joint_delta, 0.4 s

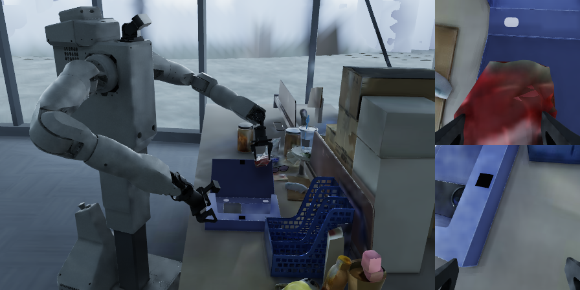R joints -72 -66 111 105 -88 -13 0, 532 -207 145, 42 56 -72, 58 -77 -26, 89. L joints 38 64 -57 -92 18 32 49, 583 338 166, 22 -34 -91, -92 -38 -8, 62. Torso joints -217. Base. Head 19 55. Camera 1028 -1392 884, -35 87 -34, 93 37 0

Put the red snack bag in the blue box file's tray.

L493477488466497550477497 B500500500
